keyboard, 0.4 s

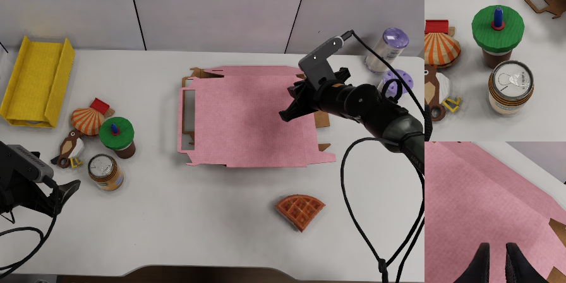R 188 692 430, -33 73 60, 80 -13 59, 10. L -290 663 230, 39 70 59, 84 -1 -54, 96. Camera 863, 1 91 40, 100 -1 0

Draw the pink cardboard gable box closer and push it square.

R> d36 f28 w7 k8 q2 j1 x1 L> x1
